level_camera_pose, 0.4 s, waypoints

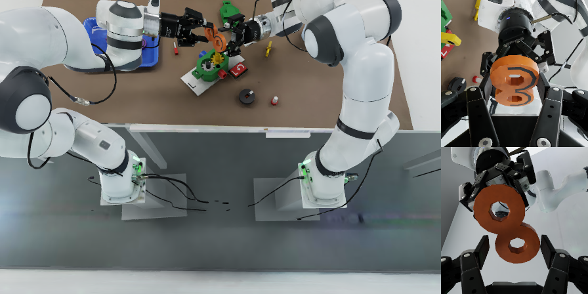R 8 771 632, -75 -34 -57, -5 89 -46, 71. L -32 764 660, 94 33 8, 31 -94 14, 58. Camera 1001, 1 95 31, 100 -1 0
R502693408425466443495589454071 L492691415594533508531406514058

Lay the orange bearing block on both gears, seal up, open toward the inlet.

R516696416421481441507592461072 L491691415594532509531406514018
